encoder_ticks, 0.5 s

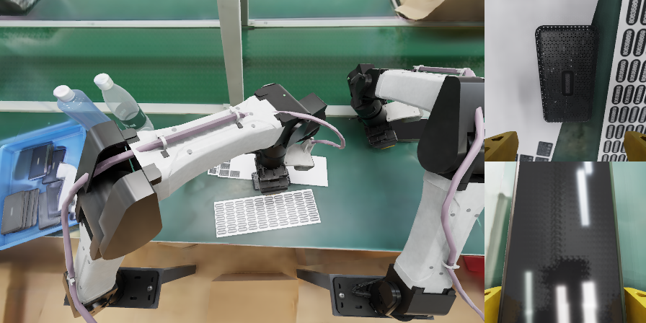R joints 0 136 96 -51 45 90, 438 -417 13, 0 -70 -72, -100 0 0, 77. L joints -52 131 113 -72 1 27, 270 -52 70, -1 0 -100, -98 -18 1, 74. Camera 70 -4 579, 41 3 -91, 3 -100 -2
2045,3594,3145,1473,2559,3070,77,1451,3542,3329,1227,2057,2359,74

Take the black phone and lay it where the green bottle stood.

2045,3578,3142,1473,2555,3062,94,1449,3547,3316,1246,2054,2357,73
